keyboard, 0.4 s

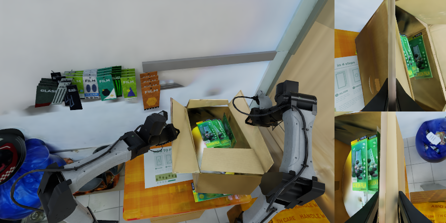R 363 556 453, -20 87 45, 98 20 5, 23. L 46 612 437, 64 51 57, 68 -72 -12, 6. Camera 873, 0 74 68, 100 -1 0

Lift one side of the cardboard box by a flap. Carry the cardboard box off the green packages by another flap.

R> a1 f1 w1 x23 L> d2 f2 s1 j1 x6
